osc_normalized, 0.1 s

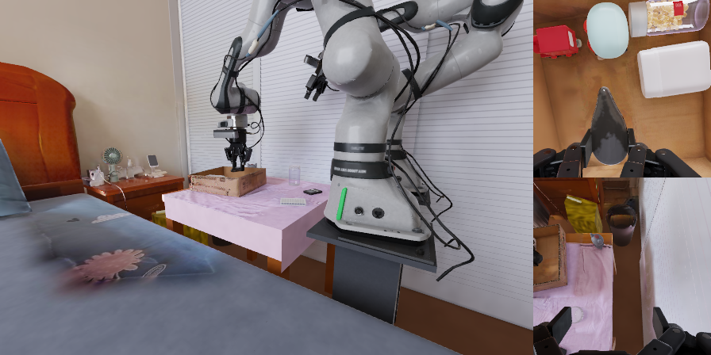R 350 -276 395, 48 -2 -88, -2 -100 1, 89. L 543 33 83, 0 1 -100, 100 5 0, 41. Camera -120 759 234, 56 -80 -19, -82 -57 0

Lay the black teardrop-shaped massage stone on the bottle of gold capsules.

[0.000, 0.000, 0.000, 0.000, 0.000, 0.000, -1.00, 0.013, 0.040, 0.017, 0.005, 0.007, -0.242, 0.99]
